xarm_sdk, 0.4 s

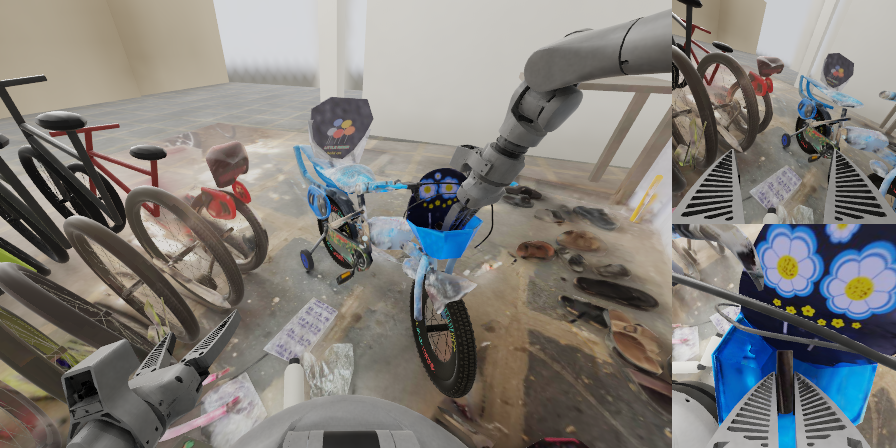R 612 -273 593, 21 17 -96, 46 -89 -6, 20. L 345 263 569, 95 1 -33, 12 -94 32, 119. Base. Camera 40 25 997, 83 0 -56, 0 -100 0
right.set_servo_cartesian([611.9, -272.9, 592.7, -176.5, -15.3, 26.4])
right.set_gripper_position(145)
left.set_servo_cartesian([345.1, 263.4, 568.6, 135.9, -63.1, 48.0])
left.set_gripper_position(843)
base.move(0.0, 0.0, 0.0)

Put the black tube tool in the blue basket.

right.set_servo_cartesian([613.6, -271.5, 578.0, -176.6, -15.4, 26.6])
right.set_gripper_position(101)
left.set_servo_cartesian([345.0, 263.4, 568.6, 135.9, -63.1, 48.1])
